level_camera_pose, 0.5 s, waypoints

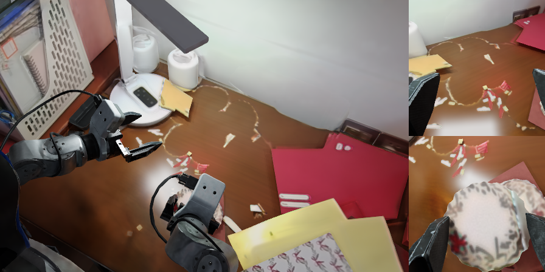R -26 678 309, -1 73 69, 88 34 -34, 66. L -116 607 444, 81 27 52, 54 -1 -84, 81. Camera 759, 0 82 58, 100 0 0
R494670327499573569588534466066 L471652361581527552554499416081

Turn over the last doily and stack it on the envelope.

R495673317529571563591498459054 L470651362580527554556499417082
